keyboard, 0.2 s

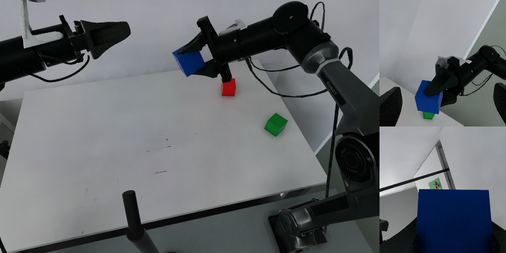R -6 352 438, -87 47 17, 43 87 -24, 47. L -132 244 387, 87 4 50, 46 -45 -76, 93. Camera 700, 0 81 59, 100 1 0

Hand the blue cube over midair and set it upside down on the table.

R> d3 f19 w5 i2 q1 l4 x45 L> a3 r1 s2
